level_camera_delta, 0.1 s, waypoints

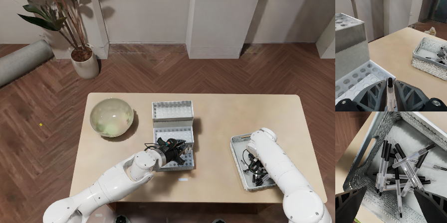R 439 1193 396, 31 95 -5, -67 26 69, 70. L 73 1102 470, 66 48 57, 67 -5 -74, 9. Camera 1300, 0 87 50, 100 0 0

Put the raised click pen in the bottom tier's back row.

R500504500496508494501 L499502501502499503491
